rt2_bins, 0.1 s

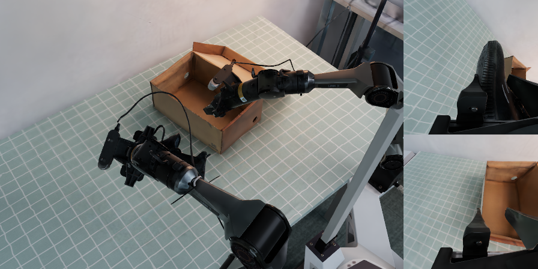R 404 35 196, 64 29 -72, 35 -93 -7, 53. L 348 324 247, 62 -10 -78, 46 -76 46, 61. Camera -192 521 1042, 49 -37 -79, -60 -80 0

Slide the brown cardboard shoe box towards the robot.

0 129 129 126 127 129 126 117 128 130 129 129 128 129 202
